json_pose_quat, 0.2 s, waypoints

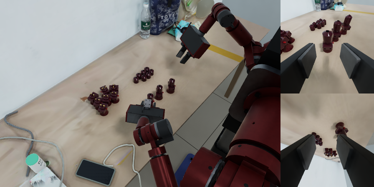R 417 -199 153, 28 40 -87, -82 57 0, 37. L 399 106 96, 40 -76 -52, -89 -47 0, 43. Camera 77 584 895, 38 -50 -78, -79 -61 0
{"right": {"position": [0.417, -0.199, 0.153], "rotation": [0.227, -0.446, 0.857, 0.118], "gripper": 0.037}, "left": {"position": [0.399, 0.106, 0.096], "rotation": [0.253, 0.745, -0.451, 0.422], "gripper": 0.043}}

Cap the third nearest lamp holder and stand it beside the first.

{"right": {"rotation": [0.228, -0.447, 0.857, 0.117], "gripper": 0.034}, "left": {"position": [0.395, 0.116, 0.107], "rotation": [0.252, 0.745, -0.451, 0.423], "gripper": 0.041}}
